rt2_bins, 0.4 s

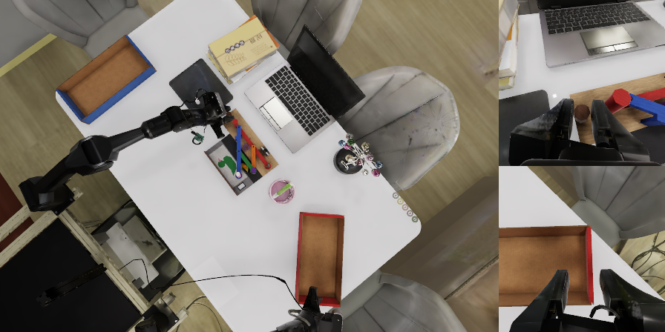R 465 -553 128, 35 -31 -88, -70 -71 -3, 35. L 652 117 37, 71 -25 -66, -34 -94 -1, 19. Camera 533 -142 1063, 6 7 -100, 77 -64 0

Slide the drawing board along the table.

0 128 128 128 128 128 128 154 92 128 120 130 132 128 255
